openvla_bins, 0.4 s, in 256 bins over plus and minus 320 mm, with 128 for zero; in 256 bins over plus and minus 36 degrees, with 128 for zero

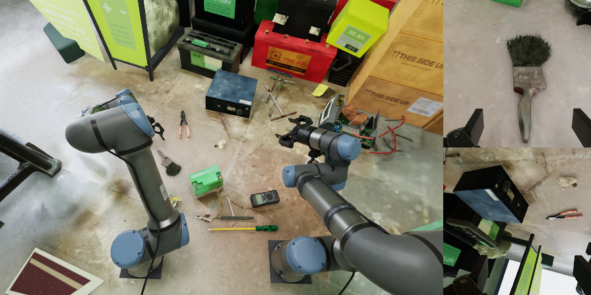R 259 -84 997, -49 -28 83, -65 75 -13, 84. L -346 -11 1263, 41 80 43, -72 58 -39, 87. Camera 1166, 3 -52 -85

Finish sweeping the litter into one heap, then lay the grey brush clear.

done
